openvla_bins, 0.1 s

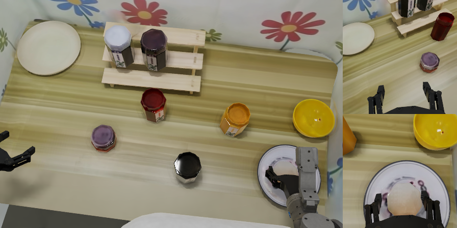R 315 156 826, 13 -35 93, 99 1 -13, 72. L -369 70 719, 40 -46 79, 87 46 -17, 72. Camera 892, 0 -34 -94

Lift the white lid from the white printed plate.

128 129 130 127 128 127 255 128 128 128 128 128 128 255
